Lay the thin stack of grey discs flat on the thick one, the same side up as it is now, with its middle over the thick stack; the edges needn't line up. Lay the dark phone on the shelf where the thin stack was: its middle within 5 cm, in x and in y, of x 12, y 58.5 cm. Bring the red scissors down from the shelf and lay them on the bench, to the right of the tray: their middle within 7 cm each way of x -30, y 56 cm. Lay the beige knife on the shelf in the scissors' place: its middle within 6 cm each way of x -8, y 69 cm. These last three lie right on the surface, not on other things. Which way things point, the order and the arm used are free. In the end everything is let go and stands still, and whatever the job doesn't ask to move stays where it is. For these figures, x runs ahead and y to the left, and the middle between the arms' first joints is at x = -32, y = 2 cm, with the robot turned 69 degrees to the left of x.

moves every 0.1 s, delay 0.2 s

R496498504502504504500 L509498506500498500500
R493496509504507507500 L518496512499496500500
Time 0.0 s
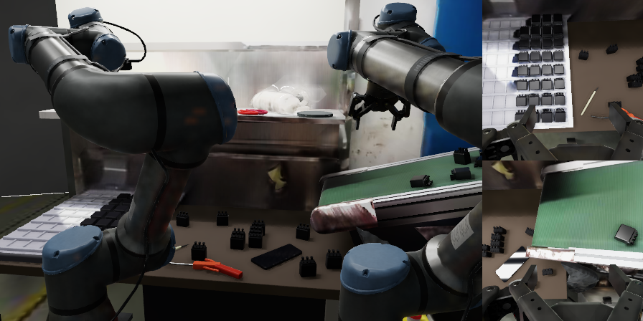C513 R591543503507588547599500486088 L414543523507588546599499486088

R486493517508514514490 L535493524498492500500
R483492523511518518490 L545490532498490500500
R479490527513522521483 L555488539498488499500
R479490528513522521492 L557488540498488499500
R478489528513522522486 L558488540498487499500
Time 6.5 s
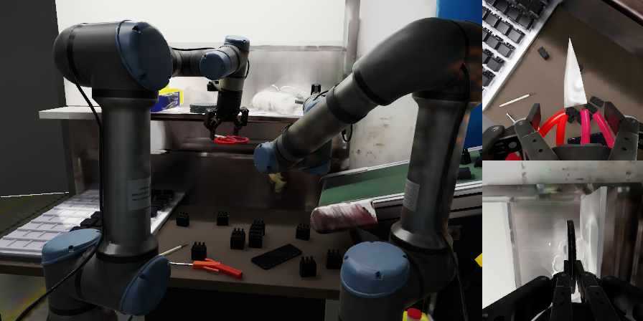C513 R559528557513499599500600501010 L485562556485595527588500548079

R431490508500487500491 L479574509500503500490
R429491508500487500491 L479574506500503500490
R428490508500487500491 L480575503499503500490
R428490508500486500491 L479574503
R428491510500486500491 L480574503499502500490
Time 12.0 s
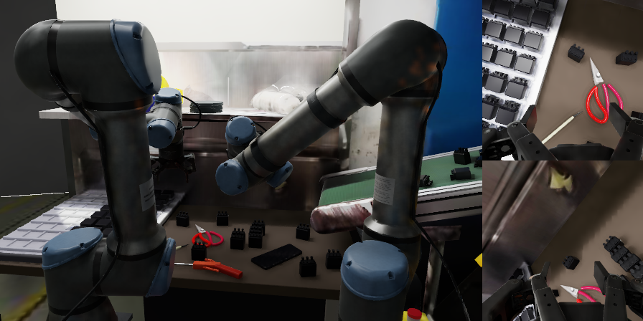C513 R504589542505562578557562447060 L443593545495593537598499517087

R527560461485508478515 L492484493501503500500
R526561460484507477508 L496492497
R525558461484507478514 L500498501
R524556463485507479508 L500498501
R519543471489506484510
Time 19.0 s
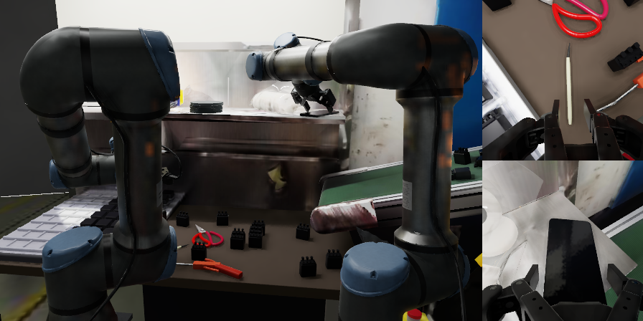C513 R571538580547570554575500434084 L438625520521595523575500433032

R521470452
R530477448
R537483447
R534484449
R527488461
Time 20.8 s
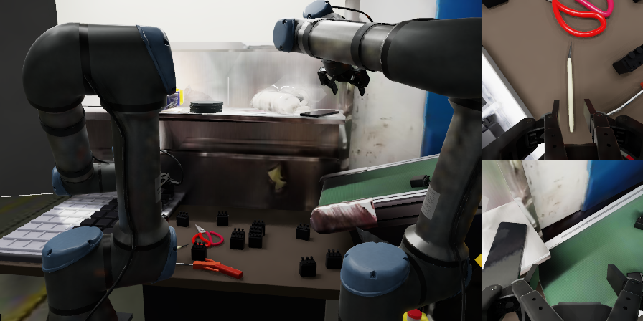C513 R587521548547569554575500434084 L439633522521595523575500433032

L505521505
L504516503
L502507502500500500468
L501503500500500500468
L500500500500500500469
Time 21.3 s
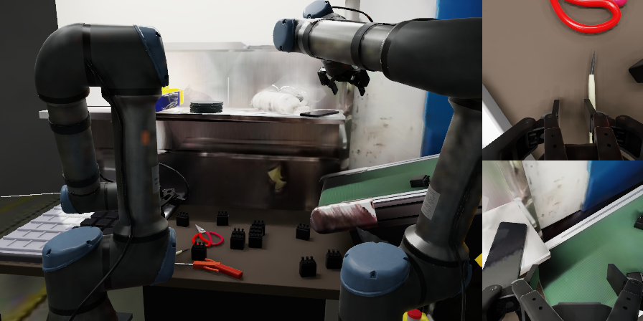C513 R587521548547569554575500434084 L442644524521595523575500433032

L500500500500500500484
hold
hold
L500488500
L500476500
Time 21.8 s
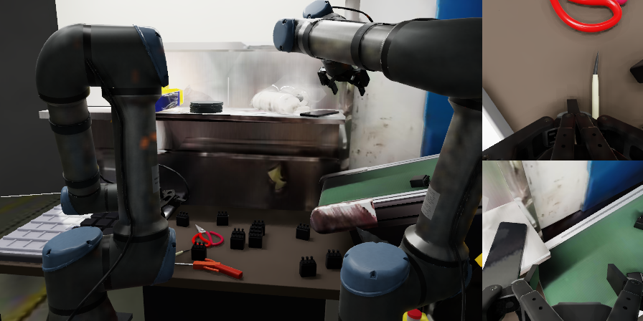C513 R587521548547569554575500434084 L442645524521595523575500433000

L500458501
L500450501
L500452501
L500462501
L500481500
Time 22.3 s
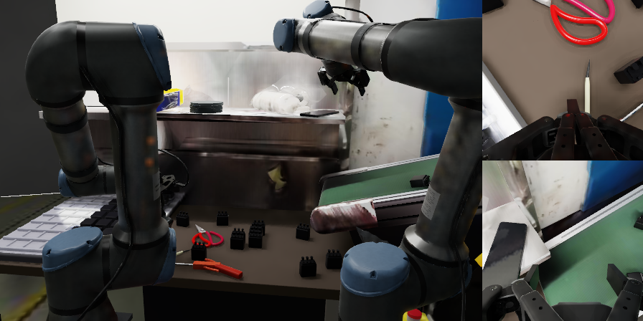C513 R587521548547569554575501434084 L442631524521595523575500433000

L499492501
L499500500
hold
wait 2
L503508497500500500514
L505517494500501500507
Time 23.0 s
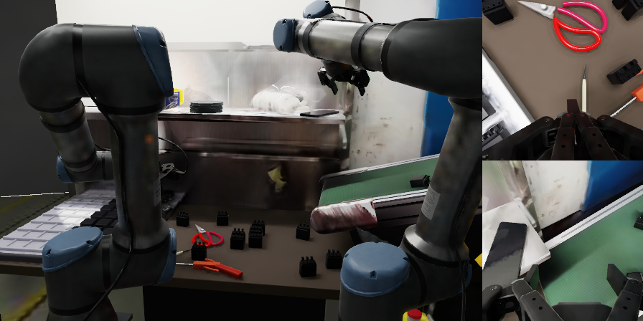C513 R587521548547569554575501434084 L442623524521595523575500433000

L510534489500502500522
L513544486500503500511
L513544487500503500523
L511537490500502500511
L506524497500501500508
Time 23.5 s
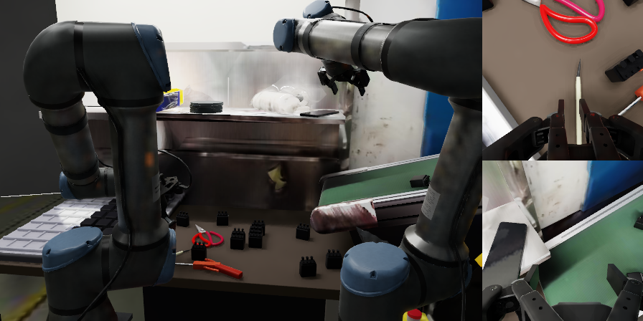C513 R587521548547569554575501434084 L445635521521595523573500432022

L505518499
L502507501499500500468
L502504500499500500468
L500500500500500500470
L500500501500500500485
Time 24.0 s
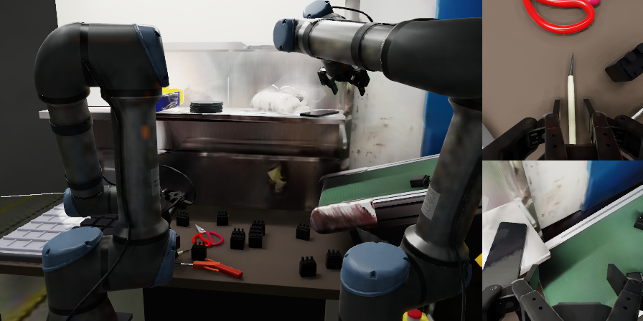C513 R587521548547569554575501434084 L448645519522595522572500431023

L500500501500500500493
L501500500500500500493
L495492500500500500493
L490485498
L483473498
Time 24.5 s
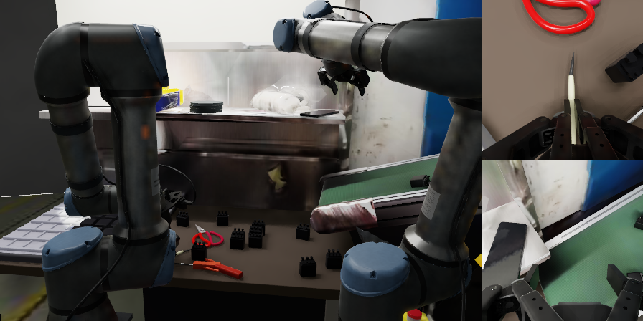C513 R587521548547569554575501434084 L448644519522595522572500431007

L480467497
L493459500
L508457502
L518466504
L516476504
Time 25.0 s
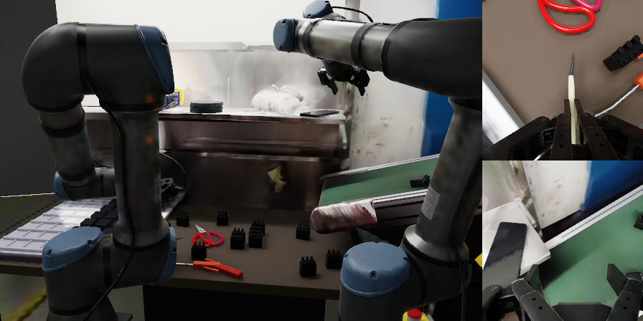C513 R587521548547569554575501434084 L443631518522595522572499431007

L510490502
L504495502
L500500500
hold
L504489504500498500493
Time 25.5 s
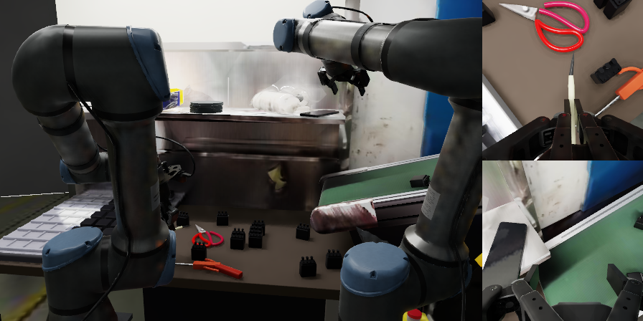C513 R587521548547569554575501434084 L448623519522595522572500431007

L508479507501496500493
L515458515501493500493
L519447518500491500493
L523436523500490500493
L524435523500489500493
L525433523500489500493
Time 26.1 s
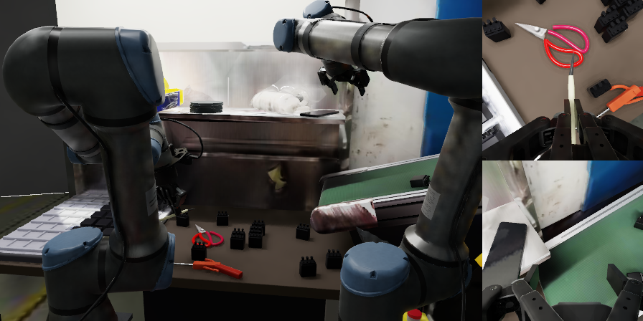C513 R587521548547569554575501434084 L453608524520595524578500438007

L525434523500488500493
L525434523500489500493
L525435523500488500493
L525434523500489500493
L525434523500488500493
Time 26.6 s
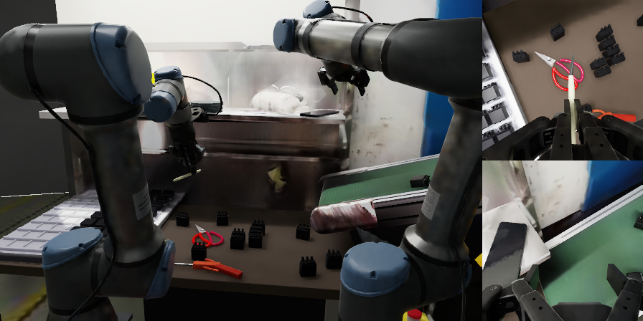C513 R587521548547569554575501434084 L464578535515595528588500453007

L525434523500489500493
L525435523500489500493
L527438528500488500493
L528442533500487500493
L532452543500487500493
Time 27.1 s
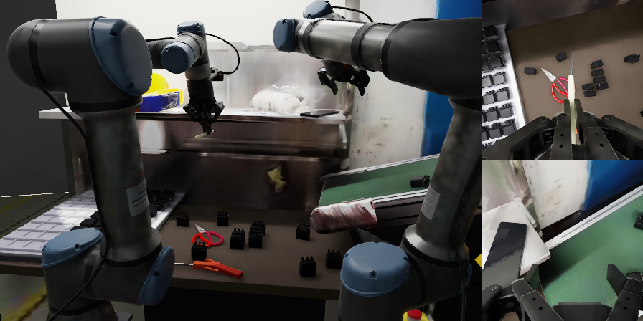C513 R587521548547569554575501434084 L476548545510595530595500469007

L535460549500487500493
L537477557499487500493
L537486561499487500493
L536498564500488500493
L537501565500489500493
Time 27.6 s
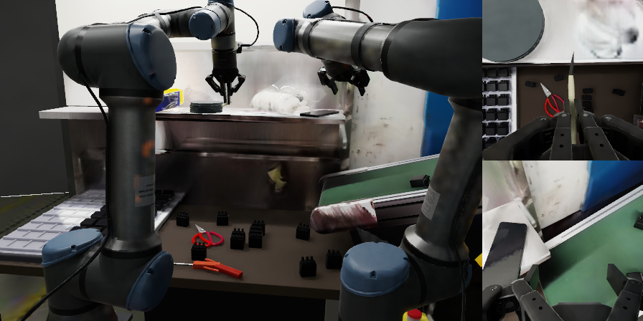C513 R587521548547569554575501434084 L491530566504595531599500490007

L533508561500490500493
L530510558500491500493
L519517543500494501493
L511523531
L503523514
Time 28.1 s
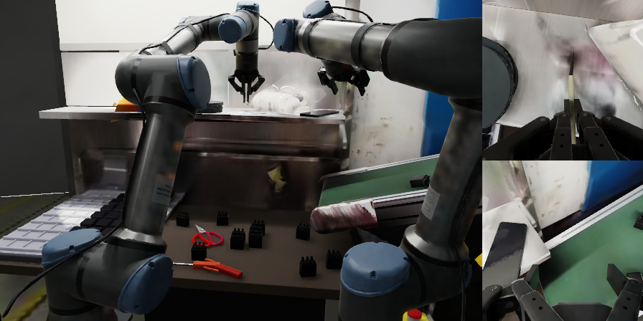C513 R587521548547569554575501434084 L505531592499595531600500505007

L501518508
L499511502
L499502501
L500498500500500499517
L500499500500500499517
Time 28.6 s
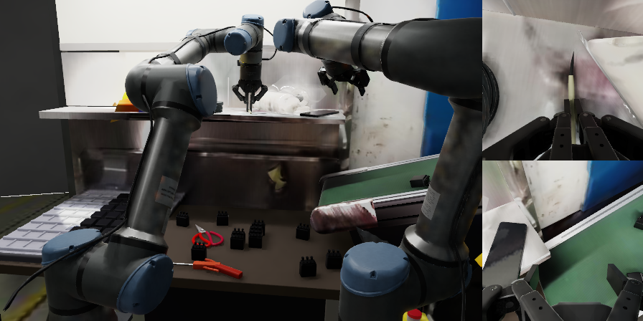C513 R587521548547569554575501434084 L508539600497595531600501507007

L499500500500500500517
L499499500500500500507
L500490498
L501483496
L499472488
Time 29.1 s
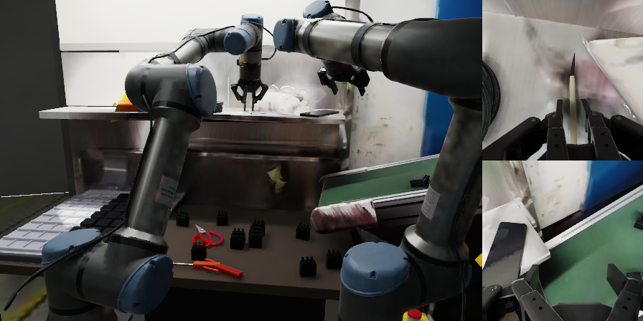C513 R587521548547569554575501434084 L507539600498595531600500507024

L499468481
L497469468
L494473460
L494485463
L495489473
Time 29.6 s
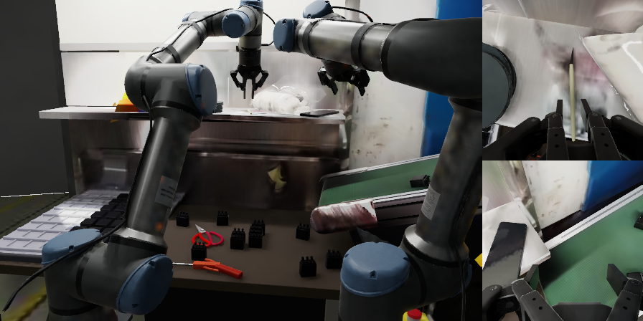C513 R587521548547569554575501434084 L507526592498595531600500507024

L498495488
L499498495
hold
hold
hold
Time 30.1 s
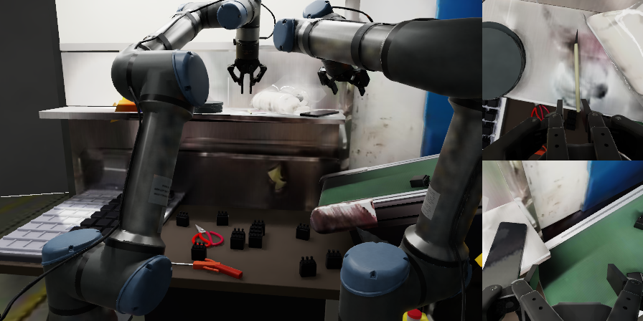C513 R587521548547569554575501434084 L505522583498595531600500507024

hold
hold
hold
hold
hold
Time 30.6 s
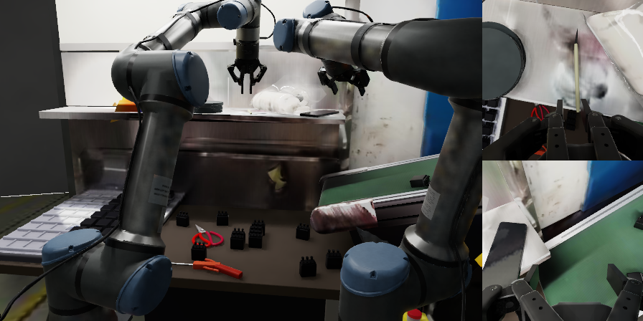C513 R587521548547569554575500434084 L505522583498595531600500507024

hold
hold
hold
hold
hold
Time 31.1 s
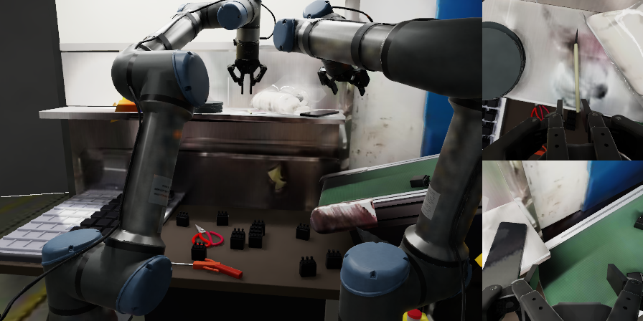C513 R587521548547569554575500434084 L505523583498595531600500507024

done
